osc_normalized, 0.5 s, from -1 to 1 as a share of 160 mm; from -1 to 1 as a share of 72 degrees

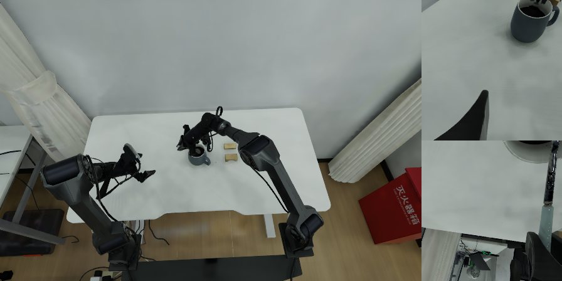R 393 112 160, -5 64 -77, -98 -19 -10, 10. L 317 258 166, 45 -60 -66, -80 -60 1, 99. Camera -144 -4 1079, 52 -2 -85, -6 -100 -1

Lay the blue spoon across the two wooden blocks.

[-0.235, -0.267, 0.076, -0.140, -0.238, 0.329, 1.00, 0.000, 0.000, 0.000, 0.000, 0.000, 0.000, -1.00]
